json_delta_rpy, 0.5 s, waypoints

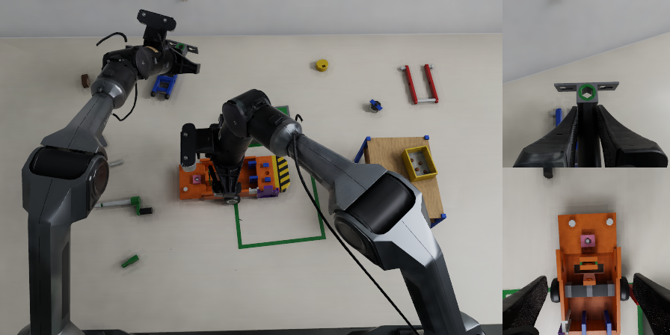R 347 61 67, -2 27 -96, 100 5 0, 96. L 627 161 73, 65 -24 -72, -34 -94 0, 21. Camera 3 3 850, 41 -1 -91, -2 -100 0

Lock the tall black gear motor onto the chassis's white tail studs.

{"right": {"position": {"x": -0.5, "y": 6.3, "z": -13.4}, "rotation": {"roll": -0.1, "pitch": -0.5, "yaw": 0.7}, "grip": 0.97}, "left": {"position": {"x": 0.2, "y": 0.0, "z": 0.2}, "rotation": {"roll": 0.2, "pitch": -0.1, "yaw": -0.2}, "grip": 0.00}}
